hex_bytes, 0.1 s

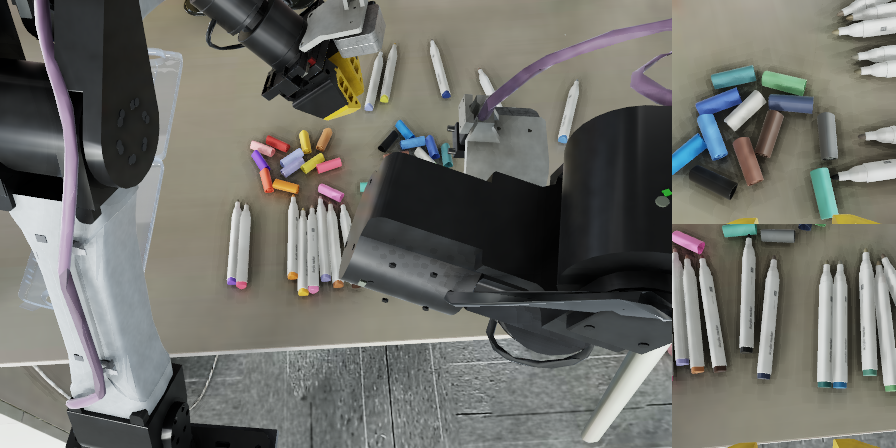R 81 397 229, -6 78 62, 99 10 -2, 21. L -4 460 449, 68 72 -11, -17 1 -99, 21. Camera 606, -4 85 53, 100 4 0

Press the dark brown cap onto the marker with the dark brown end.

76479B8F882F8527B8C878907AA8C579E69D8EACA5
